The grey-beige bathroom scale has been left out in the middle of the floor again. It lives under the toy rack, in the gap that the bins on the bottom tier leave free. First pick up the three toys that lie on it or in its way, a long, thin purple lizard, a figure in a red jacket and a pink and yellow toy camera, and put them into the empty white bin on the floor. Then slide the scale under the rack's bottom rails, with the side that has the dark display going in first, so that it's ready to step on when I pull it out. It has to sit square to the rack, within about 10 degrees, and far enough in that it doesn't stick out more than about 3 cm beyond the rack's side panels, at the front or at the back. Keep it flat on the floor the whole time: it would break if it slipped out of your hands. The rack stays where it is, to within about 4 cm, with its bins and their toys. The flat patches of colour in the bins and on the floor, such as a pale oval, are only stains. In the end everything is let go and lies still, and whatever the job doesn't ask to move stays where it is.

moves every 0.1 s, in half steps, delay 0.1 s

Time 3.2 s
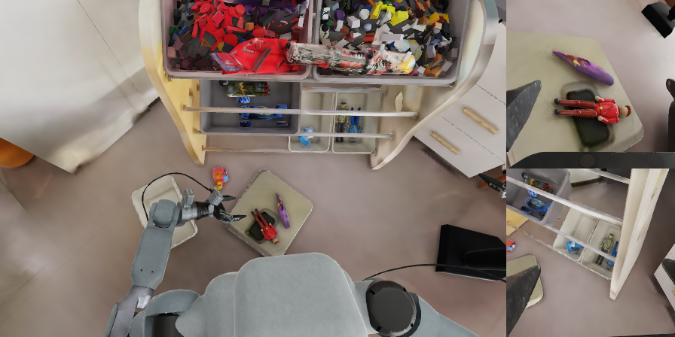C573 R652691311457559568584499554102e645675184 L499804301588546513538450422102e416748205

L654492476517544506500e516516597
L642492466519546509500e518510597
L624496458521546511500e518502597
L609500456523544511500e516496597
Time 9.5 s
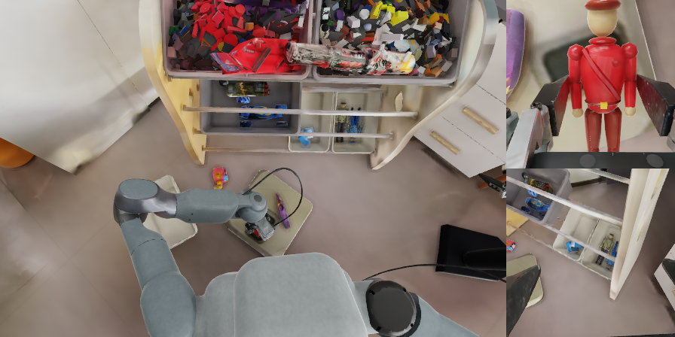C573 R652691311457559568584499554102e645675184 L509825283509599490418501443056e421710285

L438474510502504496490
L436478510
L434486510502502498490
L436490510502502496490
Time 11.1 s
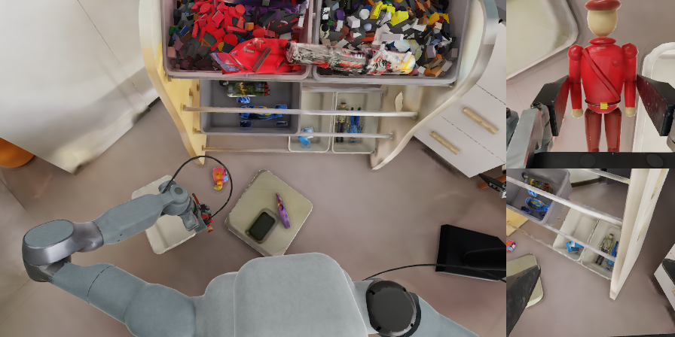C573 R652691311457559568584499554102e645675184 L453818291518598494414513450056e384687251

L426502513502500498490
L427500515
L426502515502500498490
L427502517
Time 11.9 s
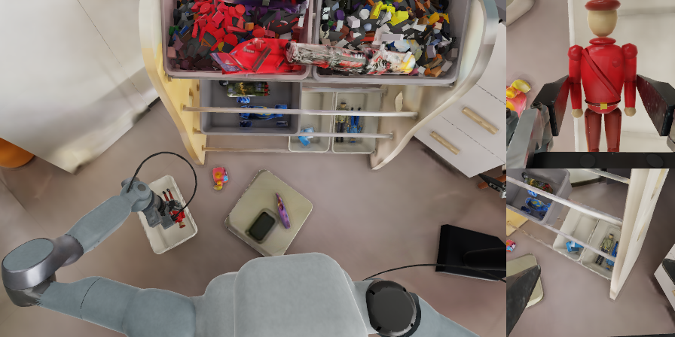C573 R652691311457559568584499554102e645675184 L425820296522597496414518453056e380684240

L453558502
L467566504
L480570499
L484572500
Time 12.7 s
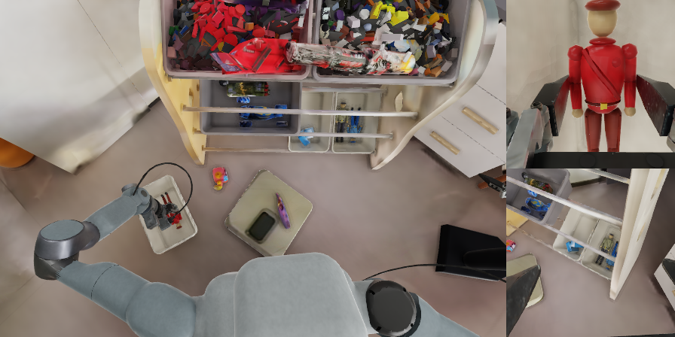C573 R652691311457559568584499554102e645675184 L418846297523597497414519454056e387695253

L492560499
L490552501
L492528501500500500515
L494510503502500500515
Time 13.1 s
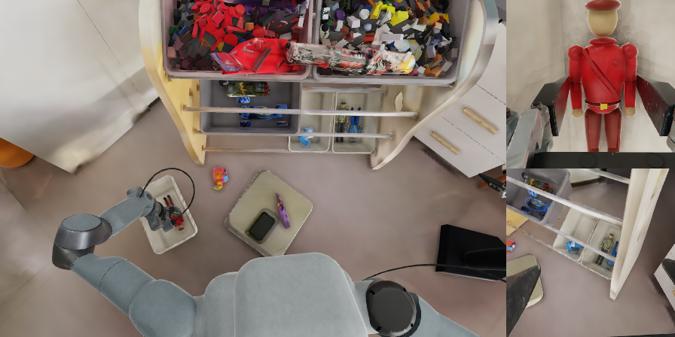C573 R652691311457559568584499554102e645675184 L418857296523597496414519453056e391702258

L494502503502500500513
L496500501500500500505
L496500499
hold
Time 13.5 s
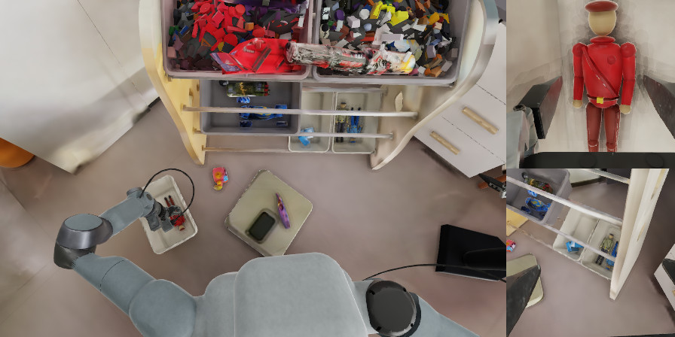C573 R652691311457559568584499554102e645675184 L417858296523597496413519454070e391703258

hold
L498466502
L498432502
L505402505
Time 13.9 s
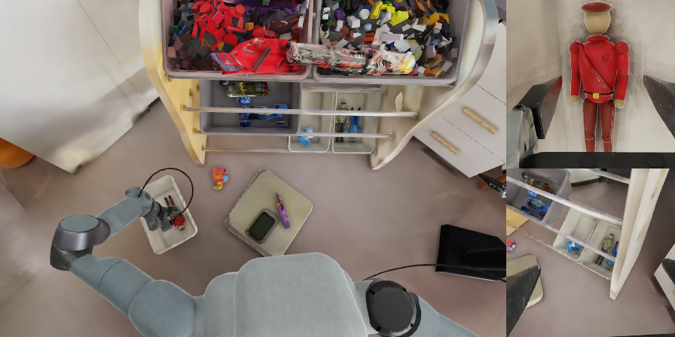C573 R652691311457559568584499554102e645675184 L416856296522597496413518453070e390701257

L516388500
L526382503e468426453
L536384503e474434452
L554410503
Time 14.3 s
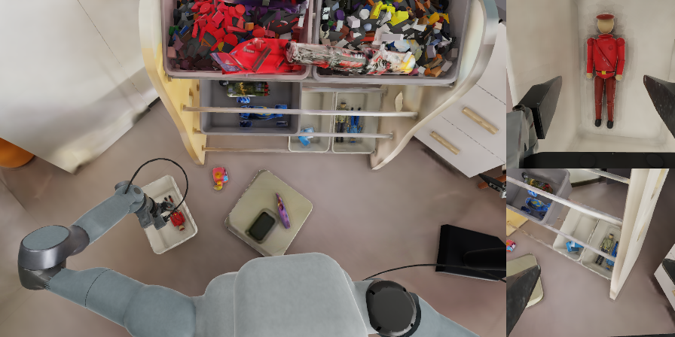C573 R652691311457559568584499554102e645675184 L416831297522598496414518453070e382686247

L566434501502504496500
L548464500502506496500
L520486503
hold
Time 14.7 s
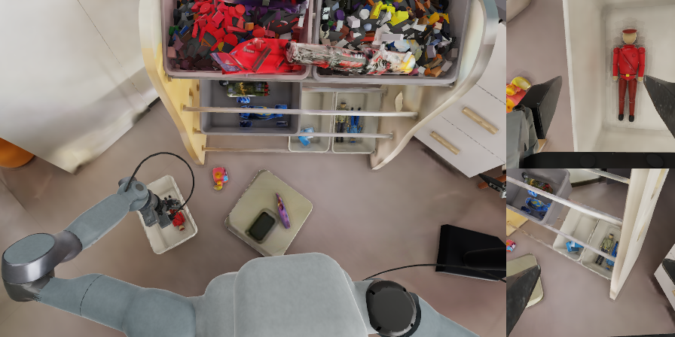C573 R652691311457559568584499554102e645675184 L425820297523597497413519455070e380681243

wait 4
L524486501
L546474502500502498500
L566474503501504496494
L568480503500504498494
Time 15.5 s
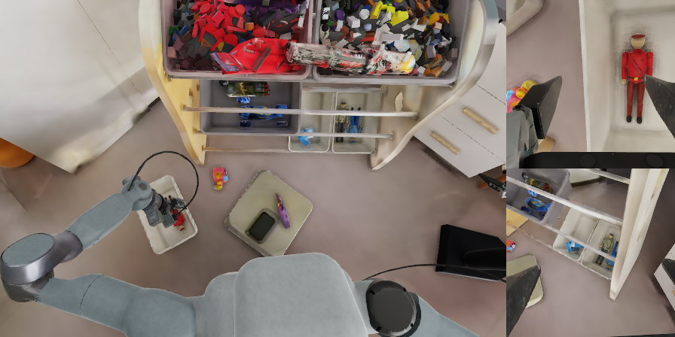C573 R652691311457559568584499554102e645675184 L431817297524597496413520456070e380680243

L574486502500504498491
L574492502502504498494
L573498499501504496493
L571502495499504496495
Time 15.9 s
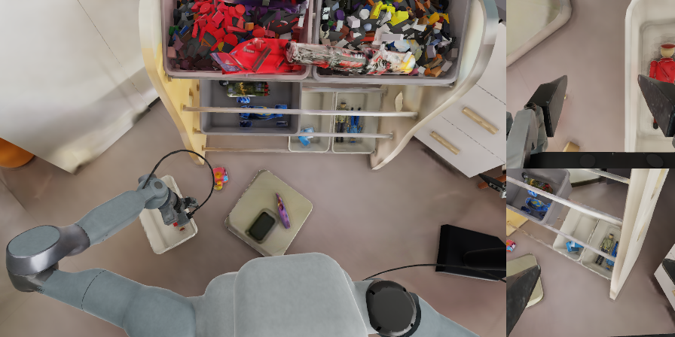C573 R652691311457559568584499554102e645675184 L445815297525597497412521458060e382681248

L569506497500504498495
L571508497500506498500
L571510495
L569512497500504498500
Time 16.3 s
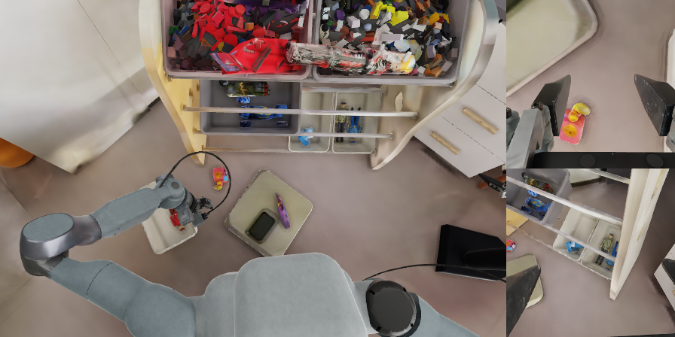C573 R652691311457559568584499554102e645675184 L459816298526597497411523461055e386683256

L569514495
L569514497500504498500
L569516497
L567518497498504498500
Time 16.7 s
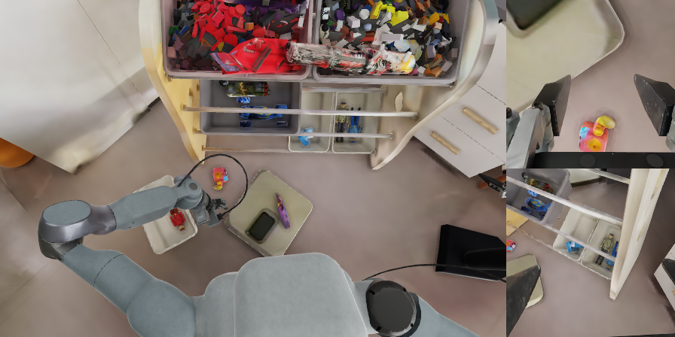C573 R652691311457559568584499554102e645675184 L471818298527596497410524463055e391687264

L565518498
L562518502500502498500
L564520500
L564520500500502498500
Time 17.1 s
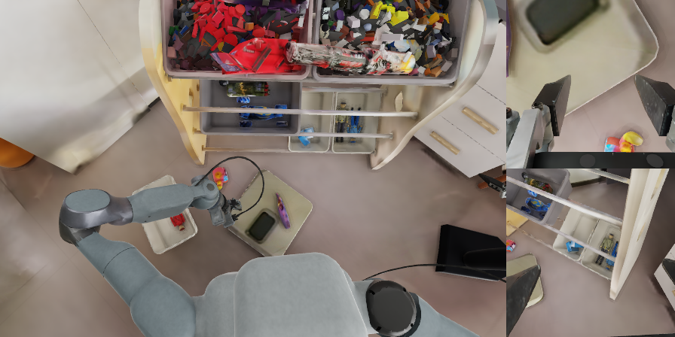C573 R652691311457559568584499554102e645675184 L487822297528596496409525466055e399692274

L564518500500504500500
L564520500500504500500
L566520503
L562520502500502498500
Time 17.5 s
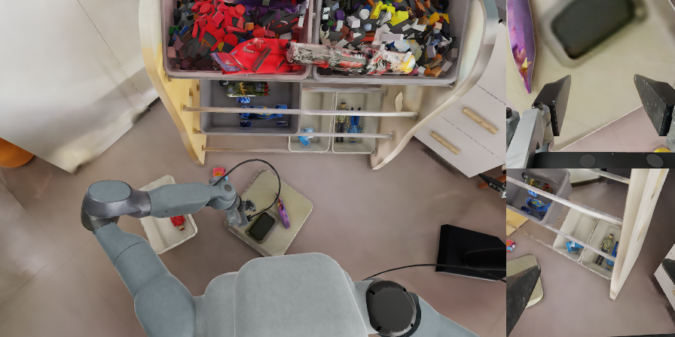C573 R652691311457559568584499554102e645675184 L500825297529596495409526469055e408698281

L564520502
L564520502500502498500
L564518500500504498500
L562520502
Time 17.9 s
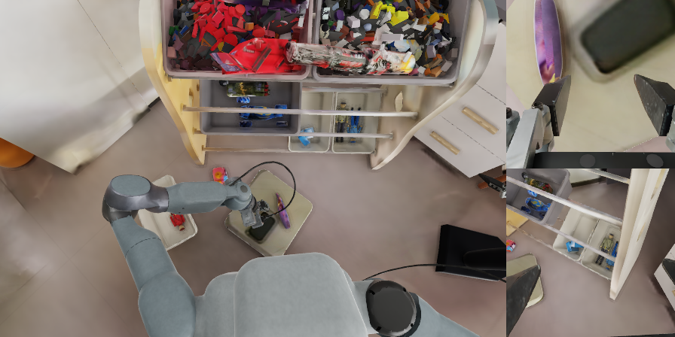C573 R652691311457559568584499554102e645675184 L514828297530595495408528472055e418704287

L558518502500502500500
L548516502
L538514503
L520510501
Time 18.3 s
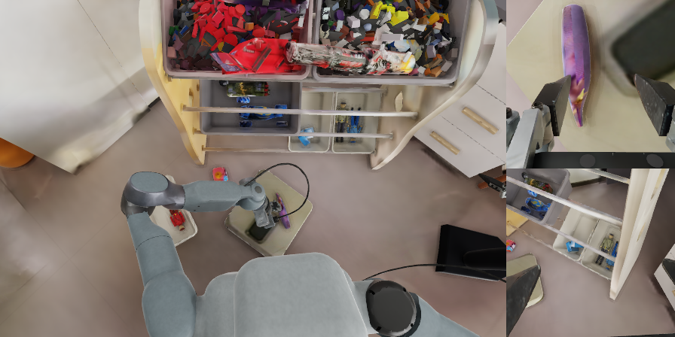C573 R652691311457559568584499554102e645675184 L525831298531595495408528474055e427708290

L518508500500500500500
L520508503
L522506501500502498500
L514506502
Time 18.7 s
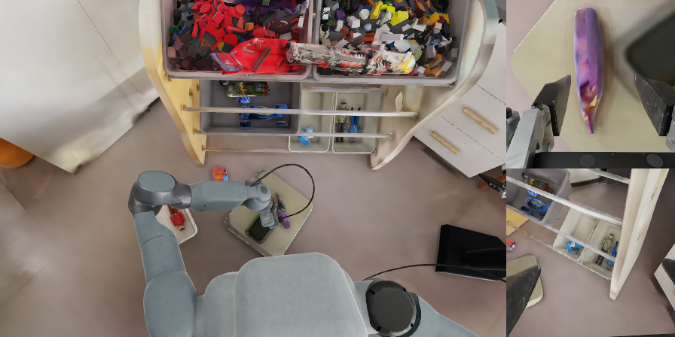C573 R652691311457559568584499554102e645675184 L529833298531595495408528474055e431710291

L512506502
L514504500
L514504500
L512504500
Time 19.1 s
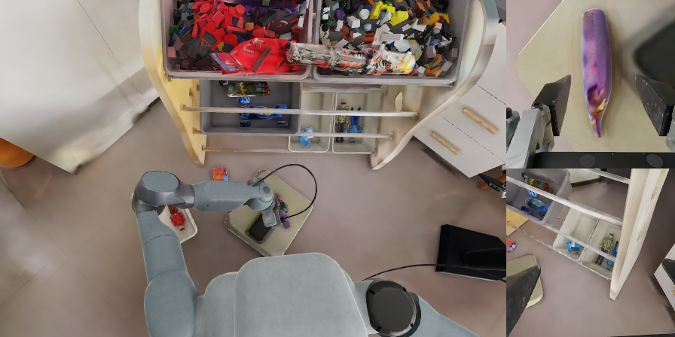C573 R652691311457559568584499554102e645675184 L532833298531595494408529475055e433712291

L510506501e505518493
L506504501e501518492
L502502498
hold
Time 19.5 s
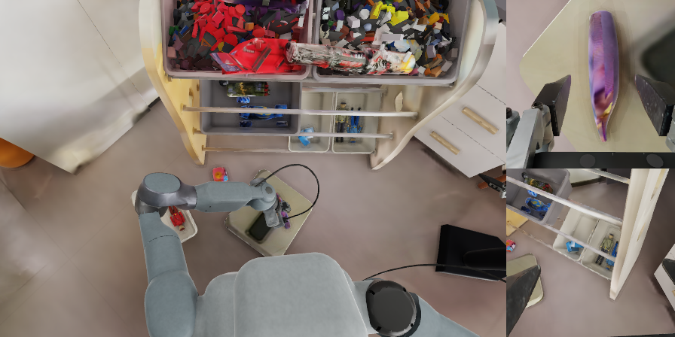C573 R652691311457559568584499554102e645675184 L534834298532595494408529475055e434714291

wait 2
L503520506
L506538513
L509546511
L507550507
